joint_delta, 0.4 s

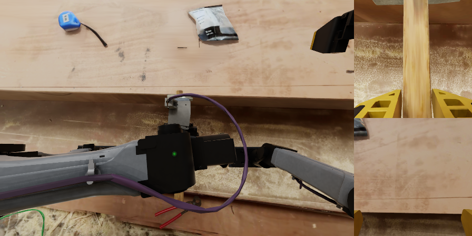R joints -13 78 98 -83 -5 -11, 278 -358 348, 47 -1 -88, 0 -100 1, 93. L joints -83 98 83 -71 -23 -83, 101 -4 195, 40 -3 -92, 0 -100 3, 24. Camera 59 -3 616, 17 1 -98, 1 -100 -1

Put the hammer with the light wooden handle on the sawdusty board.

L433597548468484355476
